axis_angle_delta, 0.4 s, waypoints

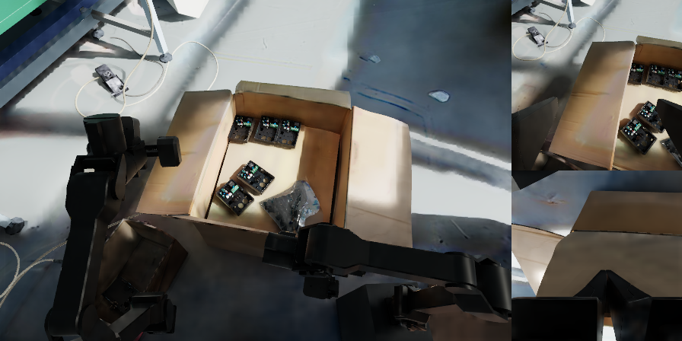R 129 -90 352, 33 -18 -93, 25 96 -10, 0. L 355 304 481, 79 -1 -62, 1 -100 2, 86. Camera -48 50 1061, 48 0 -88, -3 -100 -2

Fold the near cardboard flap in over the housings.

right position: 10.4 -2.7 -0.3; rotation: -0.27 0.96 -0.06 6.2
left position: 0.0 0.0 0.0
